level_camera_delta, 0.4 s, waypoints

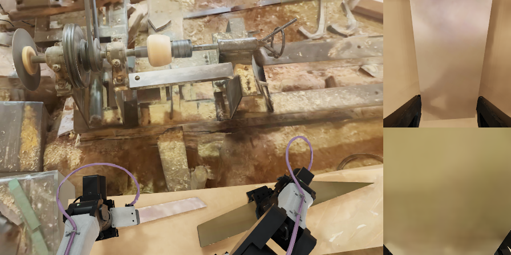R 198 984 94, -24 97 -9, 36 0 -93, 75. L -249 969 67, -7 100 -1, 21 1 -98, 49. Camera 1011, 0 93 36, 100 0 0

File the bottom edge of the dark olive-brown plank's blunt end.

R500494498498500501515 L500488502501500501515
